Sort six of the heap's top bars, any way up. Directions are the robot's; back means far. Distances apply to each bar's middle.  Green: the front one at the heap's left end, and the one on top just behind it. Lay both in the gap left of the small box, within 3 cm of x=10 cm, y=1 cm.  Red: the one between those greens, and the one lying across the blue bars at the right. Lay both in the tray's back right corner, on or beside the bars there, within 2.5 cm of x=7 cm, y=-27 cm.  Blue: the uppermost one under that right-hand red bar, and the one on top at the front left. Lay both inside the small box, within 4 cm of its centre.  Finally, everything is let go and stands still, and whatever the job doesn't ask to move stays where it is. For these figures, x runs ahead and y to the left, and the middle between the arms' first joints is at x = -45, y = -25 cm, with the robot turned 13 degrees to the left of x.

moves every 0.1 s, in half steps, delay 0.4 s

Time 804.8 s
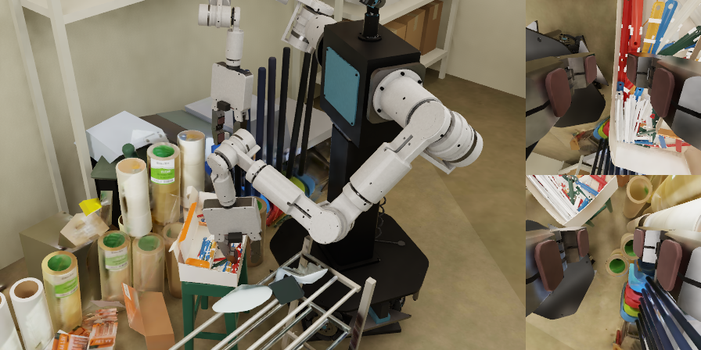C535 R472779697491599490429500570071e469655786 L489830608514596524401511511054e545749550

hold
hold
hold
hold
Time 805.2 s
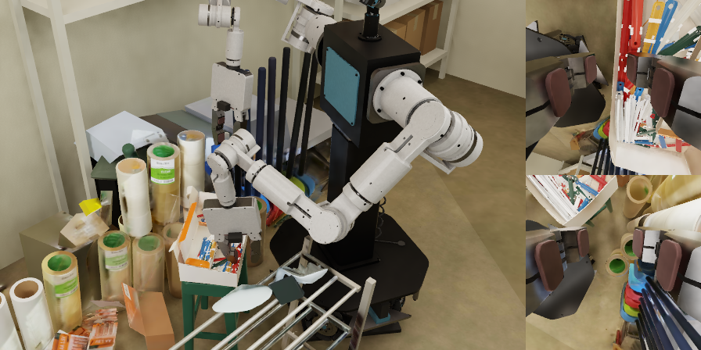C535 R472779697491599490429500570070e469655786 L489830608514596524401511511054e545749550

hold
hold
hold
hold
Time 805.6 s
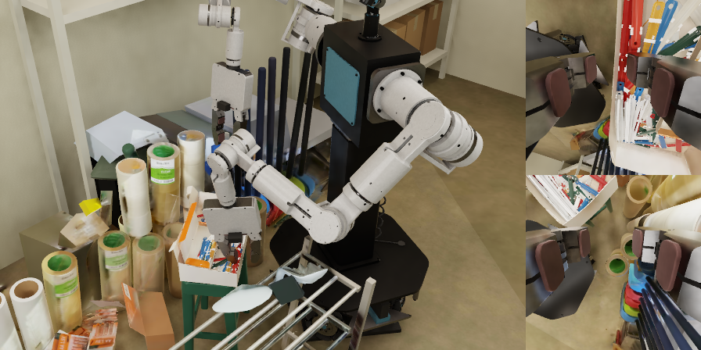C535 R472779697491599490429500570070e469655786 L489830608514596524401511511054e545749550

hold
hold
hold
hold
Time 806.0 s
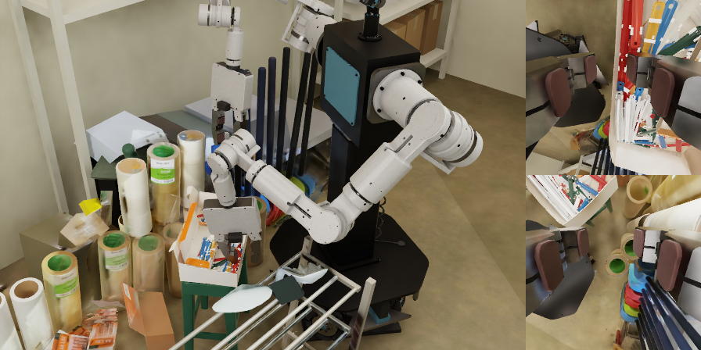C535 R472779697491599490429500570071e469655786 L489830608514596524401511511054e545749550

hold
hold
hold
hold
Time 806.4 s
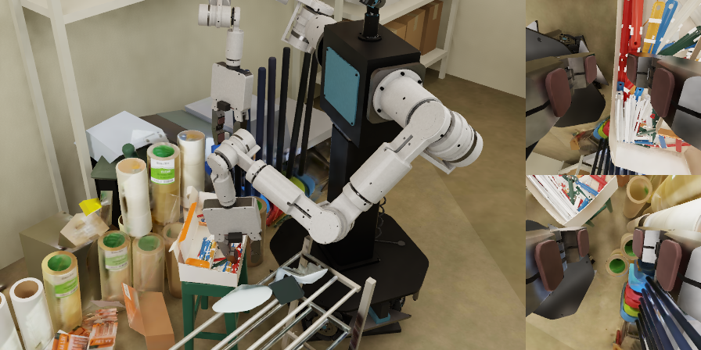C535 R472779697491599490429500570070e469655786 L489830608514596524401511511054e545749550

hold
hold
hold
hold
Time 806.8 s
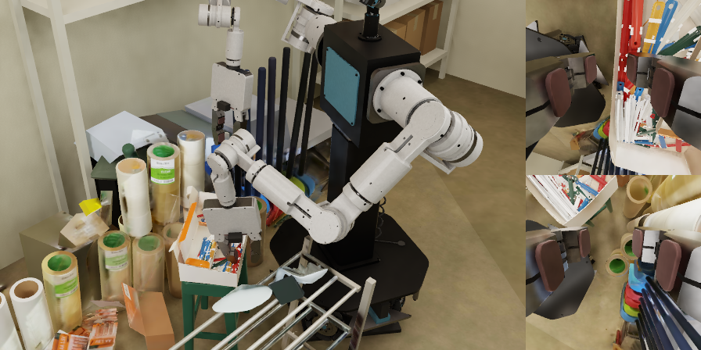C535 R472779697491599490429500570070e469655786 L489830608514596524401511511054e545749550

hold
hold
hold
hold
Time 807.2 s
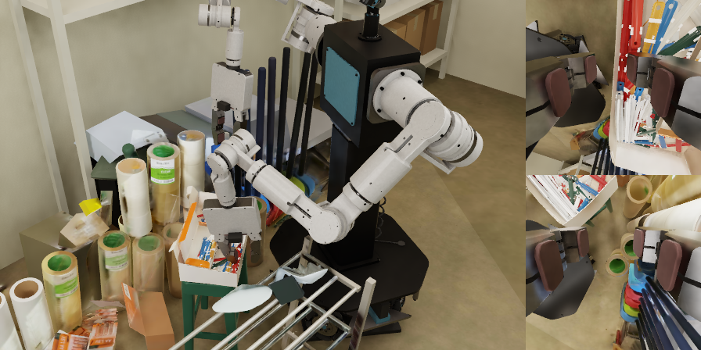C535 R472779697491599490429500570071e469655786 L489830608514596524401511511054e545749550

hold
hold
hold
hold
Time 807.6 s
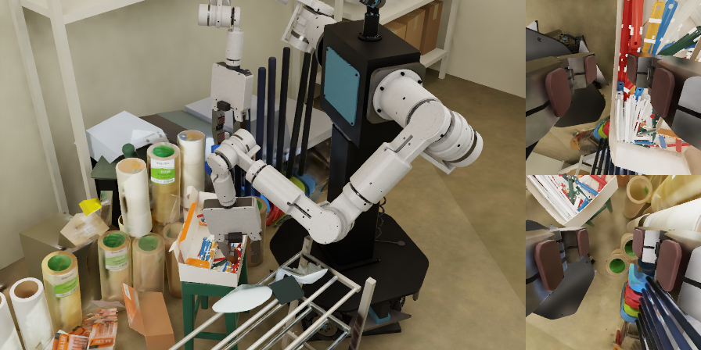C535 R472779697491599490429500570070e469655786 L489830608514596524401511511054e545749550

hold
hold
hold
hold
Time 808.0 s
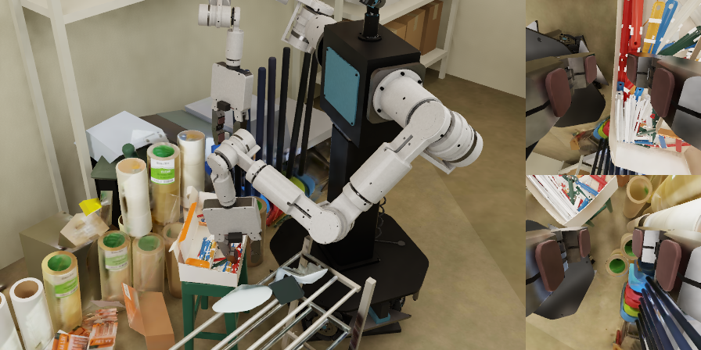C535 R472779697491599490429500570070e469655786 L489830608514596524401511511054e545749550

hold
hold
hold
hold
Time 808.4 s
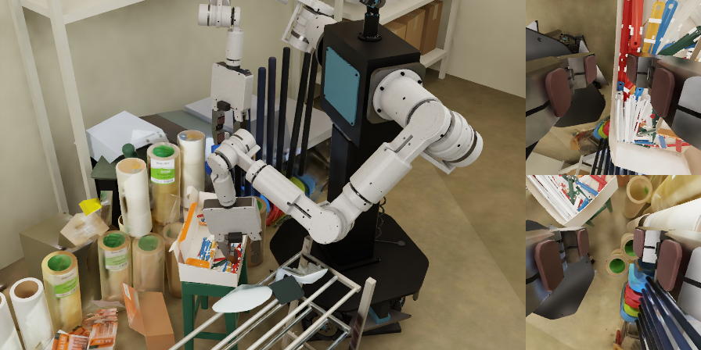C535 R472779697491599490429500570071e469655786 L489830608514596524401511511054e545749550

hold
hold
hold
hold
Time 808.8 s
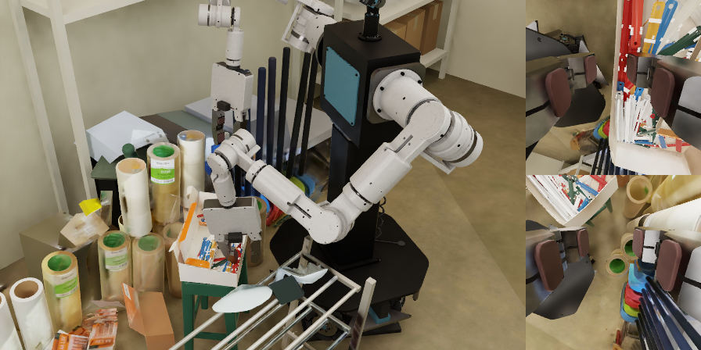C535 R472779697491599490429500570070e469655786 L489830608514596524401511511054e545749550

hold
L501500498
L499500496
L499500496
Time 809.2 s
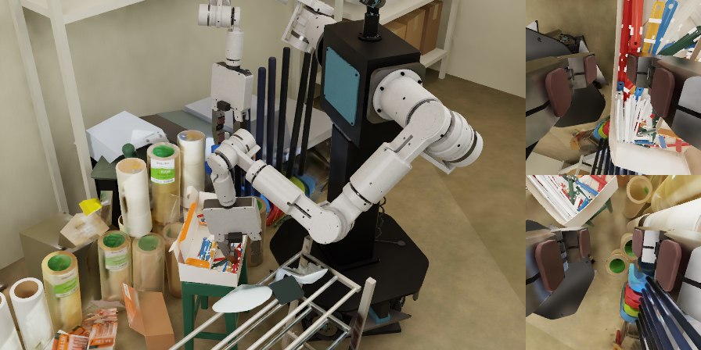C535 R472779697491599490429500570070e469655786 L489830608514596524401511511054e545749550

hold
L499500496
L499500496
L499500496
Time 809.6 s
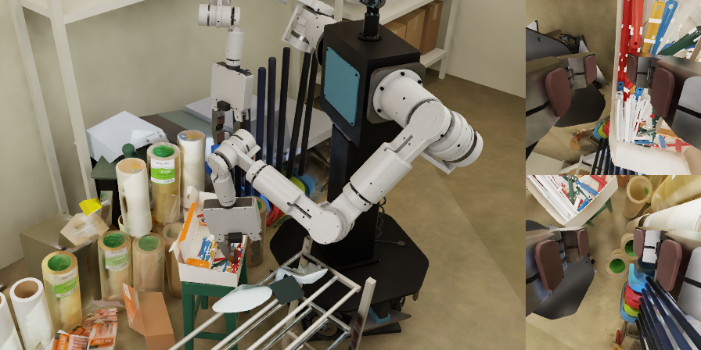C535 R472779697491599490429500570071e469655786 L489830608514596524401511511054e545749549

hold
L501500496e500494487
L501500496e500494487
L500500494
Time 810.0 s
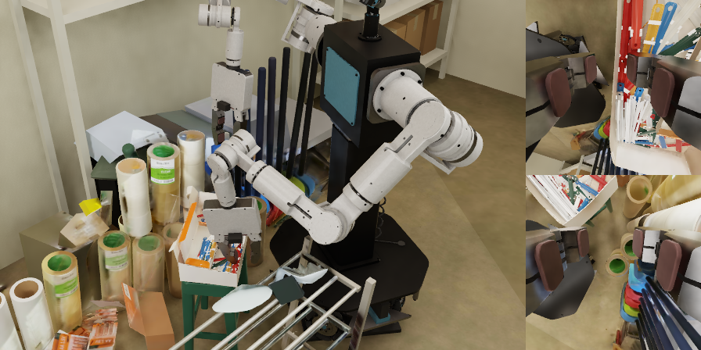C535 R472779697491599490429500570070e469655786 L489830607514596524401511511054e545749549

L499500496
L499500496
L500500494
L500500494
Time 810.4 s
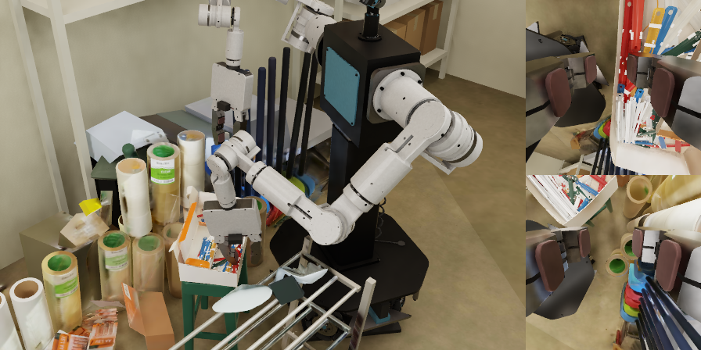C535 R472779697491599490429500570070e469655786 L489830607514596525401511511054e545748547

L500500494
L500500500
hold
hold
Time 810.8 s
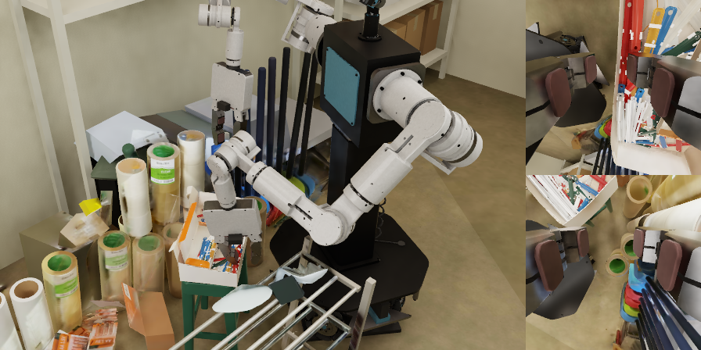C535 R472779697491599490429500570072e469655786 L490830607514596525401511512054e546748547

hold
hold
hold
hold
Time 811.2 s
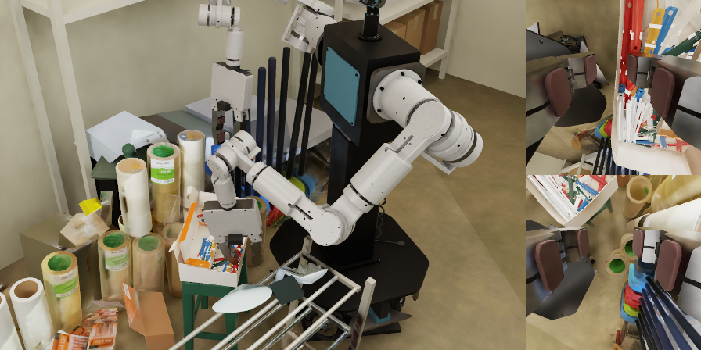C535 R472779697491599490429500570070e469655786 L490830606514596525401511512054e546748547

hold
hold
hold
hold
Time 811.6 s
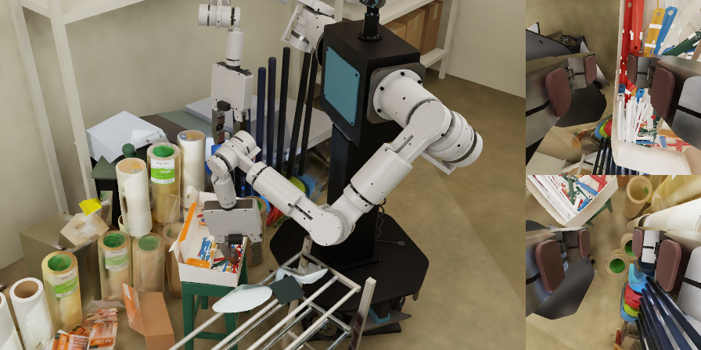C535 R472779697491599490429500570070e469655786 L490830606514596525401511512054e546748547

hold
hold
hold
hold
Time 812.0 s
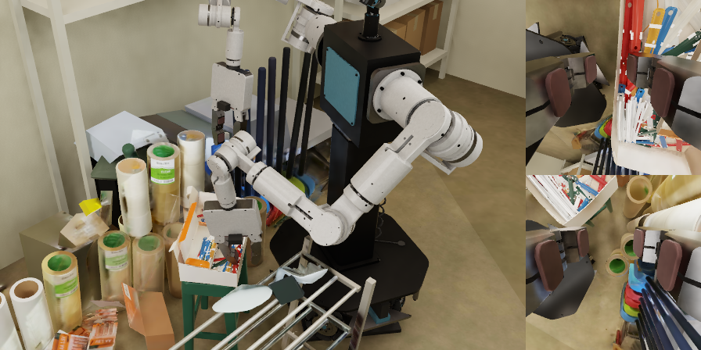C535 R472779697491599490429500570071e469655786 L490830606514596525401511512054e546748547

L500484494
L498468489
L497462486
L500464483
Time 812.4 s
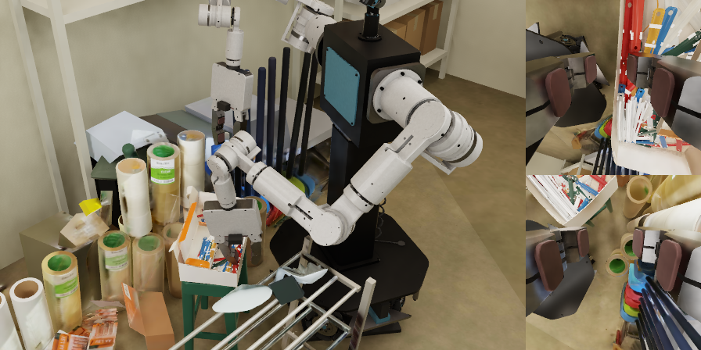C535 R472779697491599490429500570070e469655786 L490830606514596525401511512054e545748547

L501468479
L502470477
L501472473
L500474470
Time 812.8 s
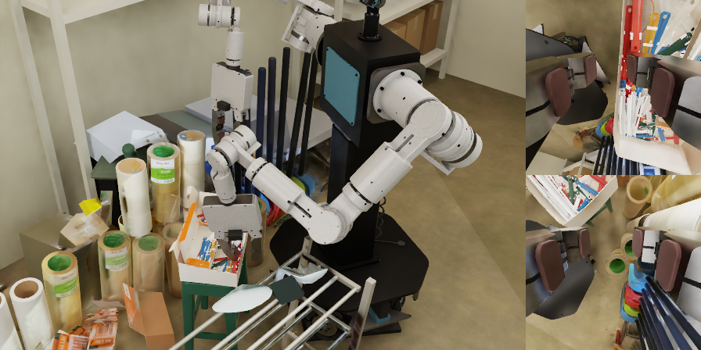C535 R472779697491599490429500570070e469655786 L490824605514596525401511512054e544746545

L501484481
L500496494
hold
hold
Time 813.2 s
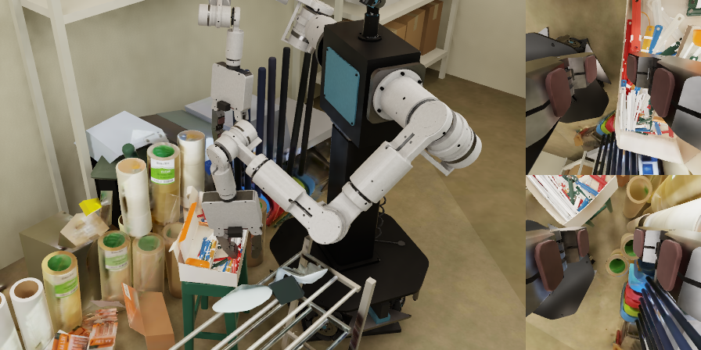C535 R472779697491599490429500570071e469655786 L490817599514596525401511512054e544744543

hold
hold
hold
hold
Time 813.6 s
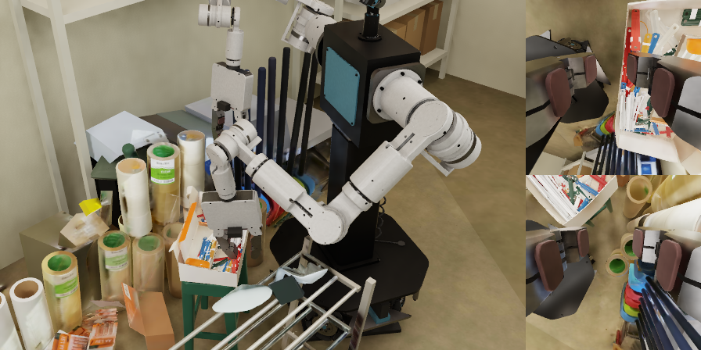C535 R472779697491599490429500570070e469655786 L490816597513596524401511511054e544743541

hold
hold
hold
hold
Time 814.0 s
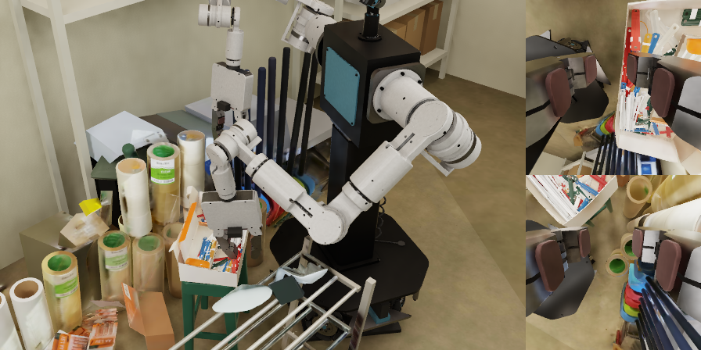C535 R472779697491599490429500570070e469655786 L490816597513596524401511511054e544743541

hold
hold
hold
hold
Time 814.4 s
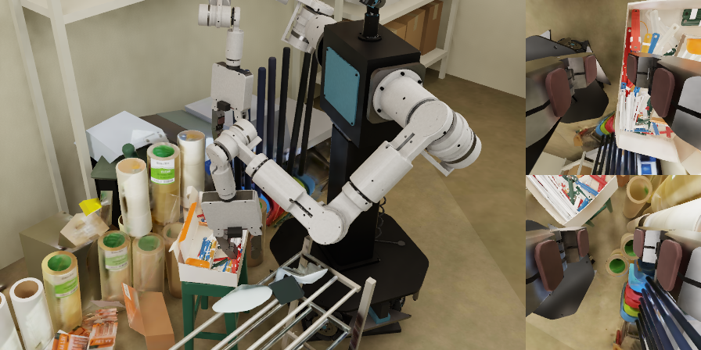C535 R472779697491599490429500570071e469655786 L490816597513596524401511511054e544743541

hold
hold
hold
hold
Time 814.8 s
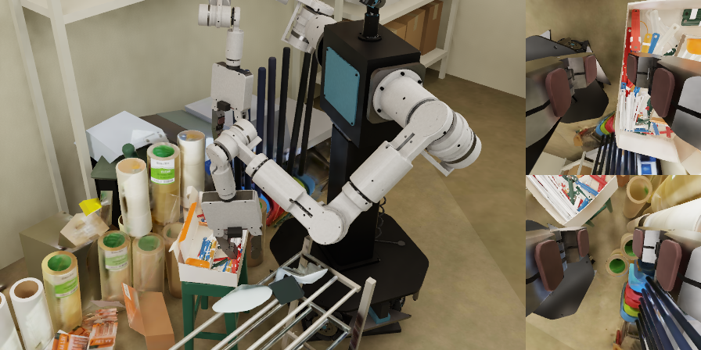C535 R472779697491599490429500570070e469655786 L490816597513596524401511511054e544743541

hold
hold
hold
hold
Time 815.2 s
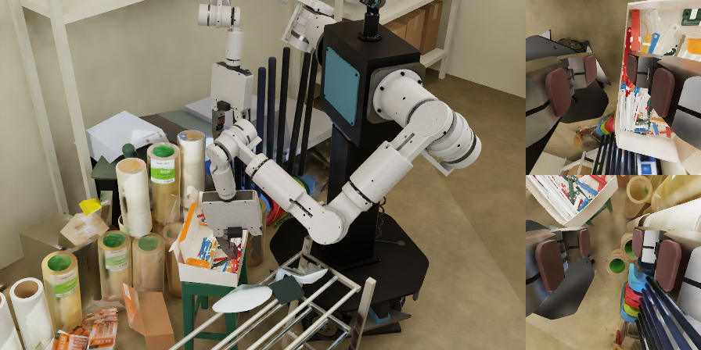C535 R472779697491599490429500570070e469655786 L490816597513596524401511511054e544743541

hold
hold
hold
hold
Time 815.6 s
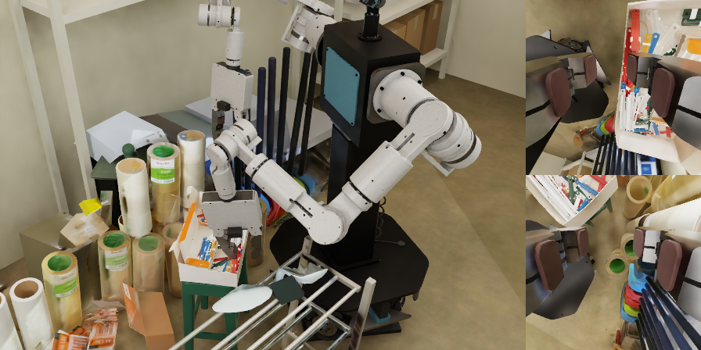C535 R472779697491599490429500570071e469655786 L490816597513596524401511511054e544743541

hold
hold
hold
hold
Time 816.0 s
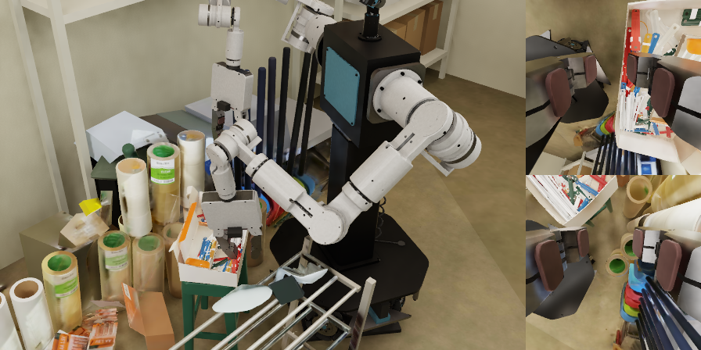C535 R472779697491599490429500570070e469655786 L490816597513596524401511511054e544743541

hold
hold
hold
hold
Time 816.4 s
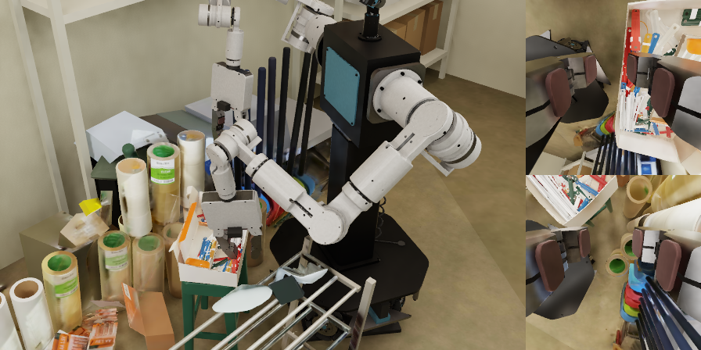C535 R472779697491599490429500570070e469655786 L490816597513596524401511511054e544743541

hold
hold
hold
hold
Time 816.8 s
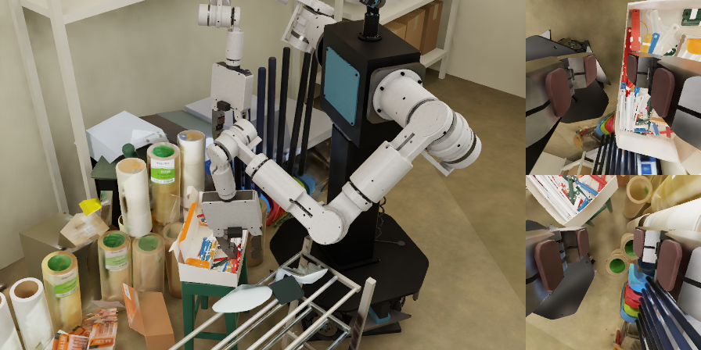C535 R472779697491599490429500570071e469655786 L490816597513596524401511511054e544743541

hold
hold
hold
hold
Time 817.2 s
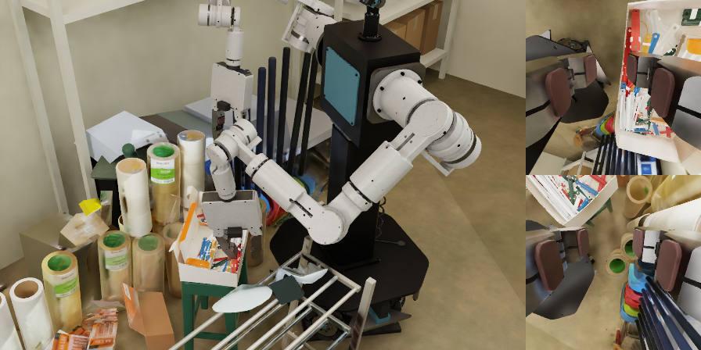C535 R472779697491599490429500570070e469655786 L490816597513596524401511511054e544743541

hold
hold
hold
hold
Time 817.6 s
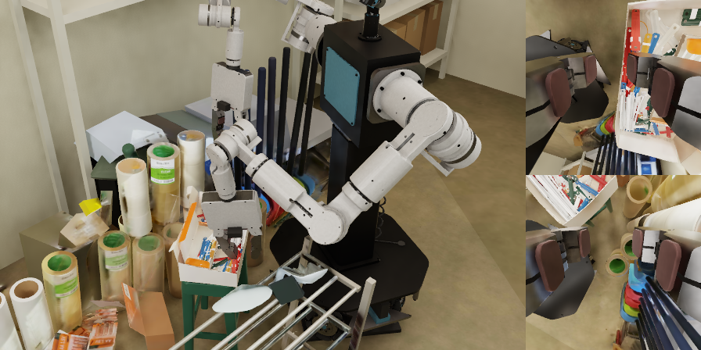C535 R472779697491599490429500570070e469655786 L490816597513596524401511511054e544743541

L500498487
L498496476
L498494470
L500494472
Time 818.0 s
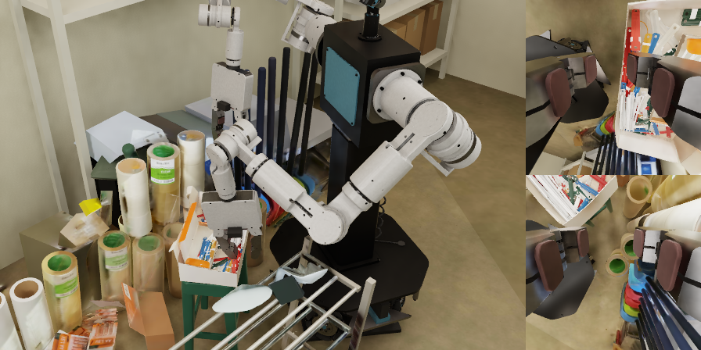C535 R472779697491599490429500570071e469655786 L490816597513596524401511511054e544743541

L500496472
L500496472
L498498471
L496502471
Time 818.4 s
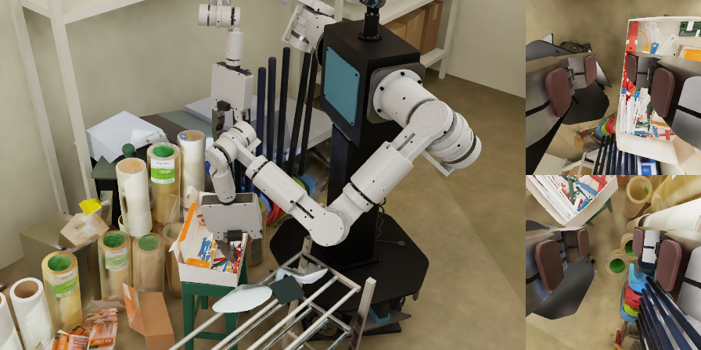C535 R472779697491599490429500570070e469655786 L490816593514596524401511511054e545742539

L497502484
L499500496
L500490500
L499484502
